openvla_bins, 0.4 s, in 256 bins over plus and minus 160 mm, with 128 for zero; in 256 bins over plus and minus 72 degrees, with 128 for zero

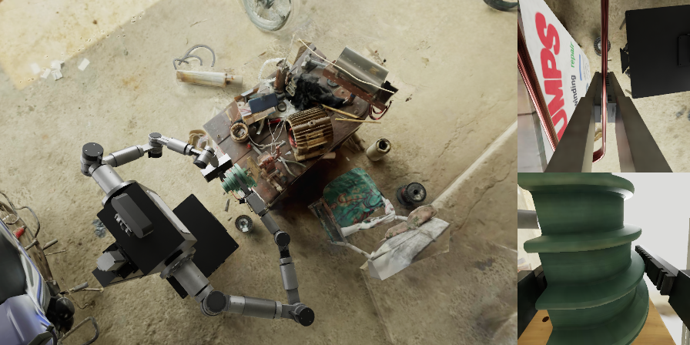R -93 22 1298, -59 -80 10, 4 -16 -99, 60. L -201 40 1716, 10 46 88, -81 55 -20, 4. Camera 1746, 0 -23 -97

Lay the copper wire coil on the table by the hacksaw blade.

128 128 128 128 128 128 53 155 77 147 158 124 122 0
